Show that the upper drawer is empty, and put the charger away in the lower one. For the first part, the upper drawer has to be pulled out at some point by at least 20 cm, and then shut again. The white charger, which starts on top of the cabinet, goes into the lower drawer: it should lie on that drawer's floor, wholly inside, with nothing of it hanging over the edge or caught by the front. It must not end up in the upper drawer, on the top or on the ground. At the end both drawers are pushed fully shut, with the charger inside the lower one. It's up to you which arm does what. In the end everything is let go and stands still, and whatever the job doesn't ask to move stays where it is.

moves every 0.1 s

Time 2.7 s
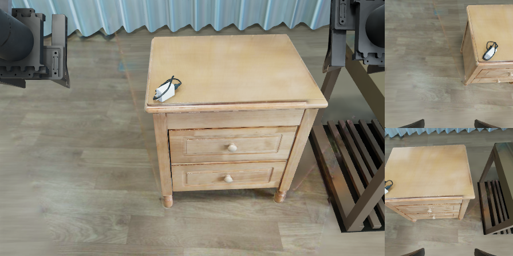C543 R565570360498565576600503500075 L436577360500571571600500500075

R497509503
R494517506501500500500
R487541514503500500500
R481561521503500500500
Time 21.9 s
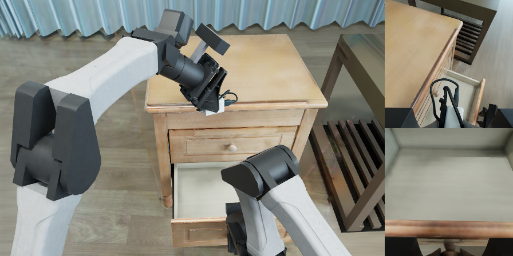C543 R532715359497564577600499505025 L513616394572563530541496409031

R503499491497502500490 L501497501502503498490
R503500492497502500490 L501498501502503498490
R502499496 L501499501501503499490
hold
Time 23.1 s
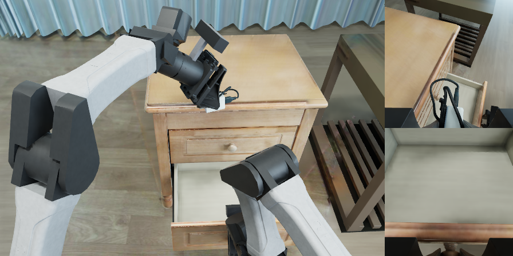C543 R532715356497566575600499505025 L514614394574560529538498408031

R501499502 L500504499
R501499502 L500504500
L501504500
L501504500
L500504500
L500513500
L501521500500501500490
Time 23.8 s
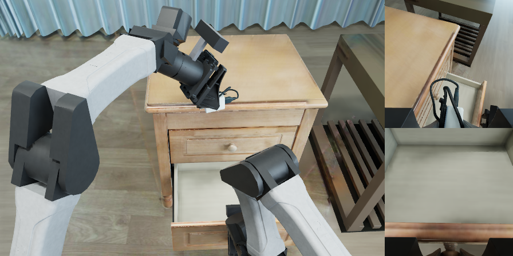C543 R532715356497566575600499504025 L513615394574561529538498408031

L501544498500503500490
L501562497500505499490
L501573497502506498490
L503572502505507497490
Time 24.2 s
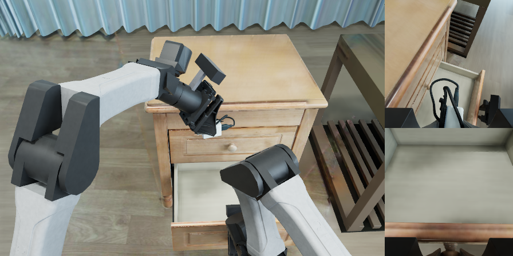C543 R532715356497566575600499504025 L512635390573564522535492407031

L505574507507507495490
L505578508508508495490
L504584505507508496490
L503585502506508496490
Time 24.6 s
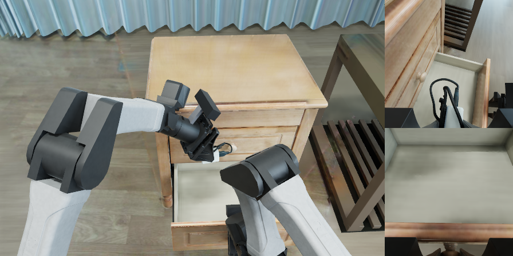C543 R532715356497566575600499504025 L513660389576562519529493405030

L507583503506507496490
L509580503506507496490
L515578505506506496490
L520576506506505496490
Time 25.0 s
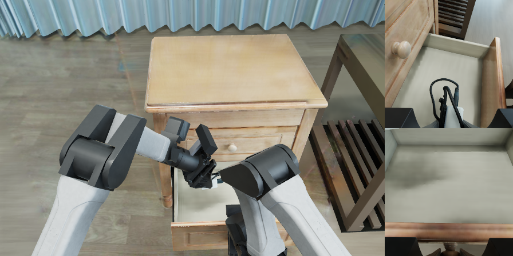C543 R532715356497566575600499504025 L513689388577562515524492403030

L528569510507504496490
L532562511507503496490
L530544509507502496490
L524530507505501497490
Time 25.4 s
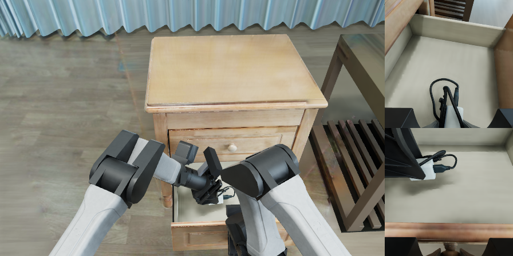C543 R532715356497566575600500504025 L520710390578561513521495402030

L513520505504499498490
L508517507504499498490
L503517505503498499490
L501520502
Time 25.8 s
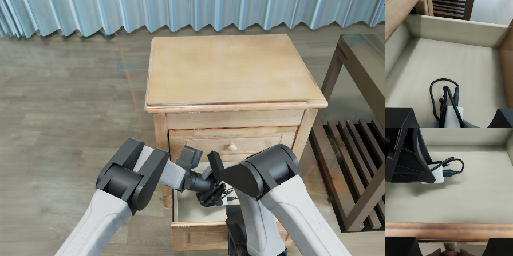C543 R532715356497566575600500504025 L523713392580559515520498402030

L500518499
L500516499
L500510499501499500523
L501507500501499500523
